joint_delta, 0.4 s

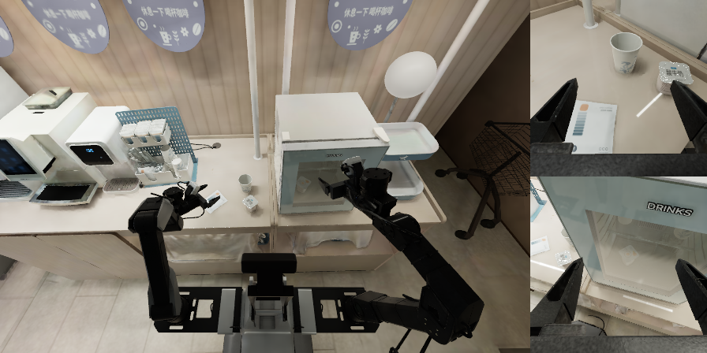R joints 20 80 -77 22 -1 -1, 326 -222 426, 88 29 -37, 31 -95 0, 90. L joints 6 130 -41 -66 -46 13, 458 254 167, 72 -64 -26, -67 -75 0, 90. Camera -113 -4 965, 64 1 -77, 0 -100 -2

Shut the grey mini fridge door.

done
